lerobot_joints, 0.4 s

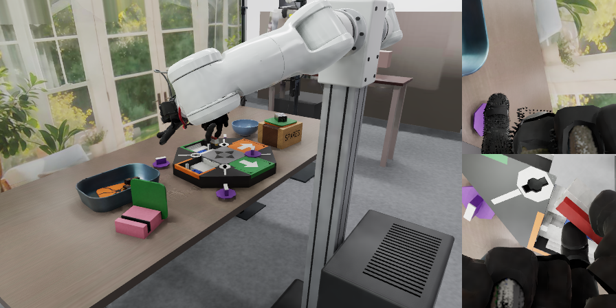R joints -26 -62 4 -77 -58 -36 7, 463 19 115, -17 -6 -98, -38 -92 12, 13, tips -2 -143 191, 6 -149 181, 0 -131 118, 8 -123 102, 20 -127 101. L joints 41 -19 -15 -119 100 -11 -28, 480 266 196, 40 62 -67, 80 -60 -7, 59, tips -50 124 192, -31 192 192, -19 132 96, -3 134 89, 8 132 78. Camera -325 938 550, 56 -73 -38, -79 -61 0
{"right_j1.pos": -26.3, "right_j2.pos": -61.9, "right_j3.pos": 3.7, "right_j4.pos": -76.6, "right_j5.pos": -57.5, "right_j6.pos": -35.7, "right_j7.pos": 7.4, "right_grip.pos": 14, "right_thumb_x.pos": -1.9, "right_thumb_y.pos": -142.8, "right_thumb_z.pos": 190.7, "right_index_x.pos": 6.3, "right_index_y.pos": -148.8, "right_index_z.pos": 181.3, "right_middle_x.pos": 0.3, "right_middle_y.pos": -131.3, "right_middle_z.pos": 118.4, "right_ring_x.pos": 8.3, "right_ring_y.pos": -123.1, "right_ring_z.pos": 102.3, "right_little_x.pos": 20.1, "right_little_y.pos": -126.9, "right_little_z.pos": 100.8, "left_j1.pos": 40.5, "left_j2.pos": -19.5, "left_j3.pos": -14.8, "left_j4.pos": -118.7, "left_j5.pos": 100.4, "left_j6.pos": -11.4, "left_j7.pos": -28.2, "left_grip.pos": 65, "left_thumb_x.pos": -50.3, "left_thumb_y.pos": 124.1, "left_thumb_z.pos": 192.3, "left_index_x.pos": -30.9, "left_index_y.pos": 192.0, "left_index_z.pos": 191.5, "left_middle_x.pos": -18.5, "left_middle_y.pos": 132.3, "left_middle_z.pos": 96.2, "left_ring_x.pos": -3.4, "left_ring_y.pos": 133.8, "left_ring_z.pos": 88.8, "left_little_x.pos": 8.5, "left_little_y.pos": 132.0, "left_little_z.pos": 77.6}

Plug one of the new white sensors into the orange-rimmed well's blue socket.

{"right_j1.pos": -27.1, "right_j2.pos": -65.0, "right_j3.pos": 0.7, "right_j4.pos": -73.1, "right_j5.pos": -69.4, "right_j6.pos": -35.5, "right_j7.pos": -5.7, "right_grip.pos": 0, "right_thumb_x.pos": -2.0, "right_thumb_y.pos": -142.7, "right_thumb_z.pos": 190.8, "right_index_x.pos": 6.3, "right_index_y.pos": -148.9, "right_index_z.pos": 181.4, "right_middle_x.pos": 0.3, "right_middle_y.pos": -131.3, "right_middle_z.pos": 118.4, "right_ring_x.pos": 8.4, "right_ring_y.pos": -123.1, "right_ring_z.pos": 102.4, "right_little_x.pos": 20.2, "right_little_y.pos": -126.9, "right_little_z.pos": 100.9, "left_j1.pos": 40.0, "left_j2.pos": -17.0, "left_j3.pos": -16.1, "left_j4.pos": -117.5, "left_j5.pos": 97.5, "left_j6.pos": -10.9, "left_j7.pos": -25.3, "left_grip.pos": 68, "left_thumb_x.pos": -50.0, "left_thumb_y.pos": 124.3, "left_thumb_z.pos": 192.3, "left_index_x.pos": -30.6, "left_index_y.pos": 191.7, "left_index_z.pos": 191.5, "left_middle_x.pos": -18.6, "left_middle_y.pos": 132.3, "left_middle_z.pos": 96.1, "left_ring_x.pos": -3.4, "left_ring_y.pos": 133.8, "left_ring_z.pos": 88.8, "left_little_x.pos": 8.5, "left_little_y.pos": 132.0, "left_little_z.pos": 77.6}
